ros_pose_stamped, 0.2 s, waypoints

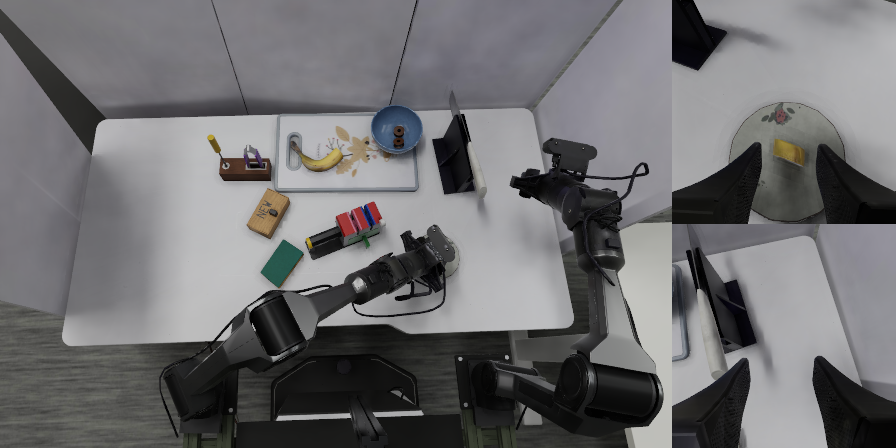R 380 -385 236, 56 -12 -82, -21 -98 0, 45. L 269 -209 67, 32 -60 -73, -89 -46 -1, 40. Camera 59 30 998, 30 -1 -95, -2 -100 0
right_pose: {position: {x: 0.3795, y: -0.3851, z: 0.2364}, orientation: {x: 0.948, y: -0.100, z: 0.300, w: 0.030}}
right_gripper: {position: 0.0454}
left_pose: {position: {x: 0.2692, y: -0.2088, z: 0.0671}, orientation: {x: 0.795, y: -0.484, z: 0.314, w: 0.186}}
left_gripper: {position: 0.0396}

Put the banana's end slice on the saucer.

right_pose: {position: {x: 0.3795, y: -0.3851, z: 0.2364}, orientation: {x: 0.949, y: -0.098, z: 0.298, w: 0.027}}
right_gripper: {position: 0.0463}
left_pose: {position: {x: 0.2510, y: -0.1743, z: 0.1506}, orientation: {x: 0.799, y: -0.484, z: 0.307, w: 0.184}}
left_gripper: {position: 0.0404}
